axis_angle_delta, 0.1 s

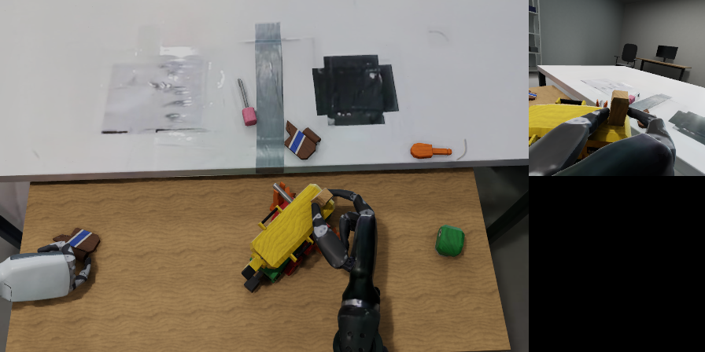R 468 -91 84, 68 74 0, 73 -67 15, 20, tips 0 105 169, 1 144 186, -13 98 116, -31 103 119, -51 105 116. L 400 321 -43, 53 -16 -83, -30 -95 -1, 41, tips 36 87 175, 37 145 185, 37 94 119, 53 96 115, 70 102 112. Camera 126 -17 905, 42 2 -91, 4 -100 0

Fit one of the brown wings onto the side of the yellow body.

right rotation: 0.81 -0.58 0.12 0.1; gripper: 0.0; thumb: 0.0 0.0 0.0; index: 0.0 -0.1 0.0
left position: 0.2 -0.4 -0.6; rotation: -0.88 0.00 -0.48 0.5; gripper: 4.8; thumb: 0.0 0.1 0.0; index: 0.0 0.0 0.0; little: 0.0 0.0 0.0
